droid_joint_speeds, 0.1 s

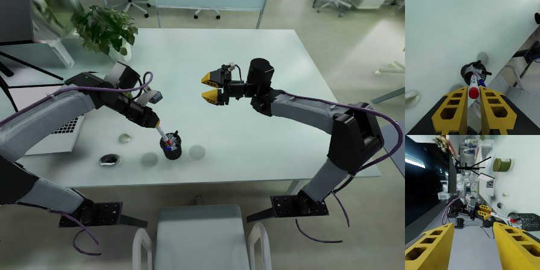R joints 31 104 73 26 -53 84, 358 -33 295, 11 99 -6, 3 -6 -100, 59. L joints -32 93 84 -59 23 0, 280 152 203, 9 -51 -85, -60 -71 36, 15. Camera -84 6 728, 50 -4 -86, -4 -100 3

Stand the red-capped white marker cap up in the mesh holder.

[0.08, -0.14, -0.40, 0.47, 0.20, -0.17, 0.35, 0.21, -0.26, -0.06, 0.22, 0.39, -0.17, 1.00]
